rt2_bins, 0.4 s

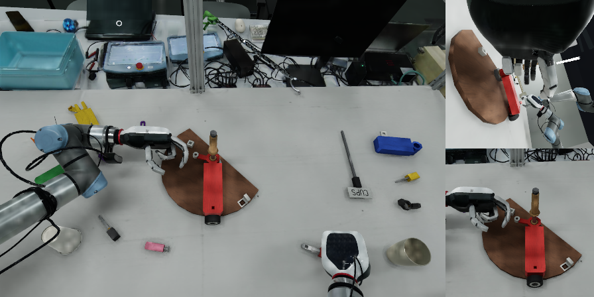R 264 -426 46, -5 -10 -99, 92 -38 -1, 49, tips -29 104 195, -30 167 195, -52 159 185, -19 106 114, -62 116 85. L 534 72 157, -81 -46 37, -47 88 7, 61, tips -66 -93 182, -64 -171 185, -84 -159 173, -37 -102 119, -79 -117 77. Camera 186 -29 844, 50 -7 -86, -6 -100 5

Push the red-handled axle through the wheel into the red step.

0 127 128 123 128 128 128 143 128 128 128 128 128 128 128 128 128 128 128 128 128 128 128 128 128 128 128 128 128 110 128 128 128 128 128 128 128 128 128 128 128 128 128 128 128
